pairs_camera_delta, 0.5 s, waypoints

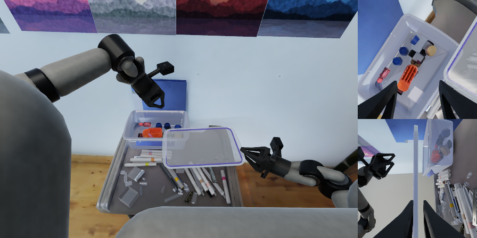R 218 110 596, -85 -35 39, 1 74 67, 11. L -75 -62 627, 36 45 82, 56 60 -57, 50. Base. Camera 629, 1 -71 -71

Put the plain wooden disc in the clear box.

R: position x=-80 y=-47 z=+46 rotation rx=-1.2 ry=+1.2 rz=+1.5 grip=-11 | L: position x=-20 y=-5 z=-14 rotation rx=+1.8 ry=-3.3 rz=-7.8 grip=+1 | base forward=+0 left=+0 turn_left=+0.0
